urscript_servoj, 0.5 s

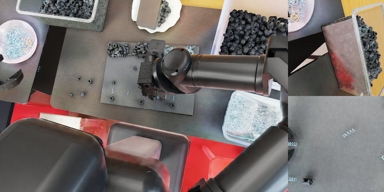R joints 89 -144 -63 -122 -172 8 -67, 243 -71 27, -21 -1 -98, 7 -100 -1, 14. L joints 37 10 58 -140 7 42 -70, 267 438 127, 76 -32 -57, -39 -92 -1, 94. Camera 181 -170 850, 7 18 -98, 19 -97 -16
servoj([1.5501, -2.5073, -1.1069, -2.1377, -2.9963, 0.1472, -1.1689]) # right
rq_move(216) # right
servoj([0.6390, 0.1766, 1.0121, -2.4361, 0.1200, 0.7270, -1.2173]) # left
rq_move(0) # left

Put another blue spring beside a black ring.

servoj([1.5031, -2.5601, -1.1704, -2.0275, -2.9199, 0.4296, -1.2003]) # right
rq_move(203) # right
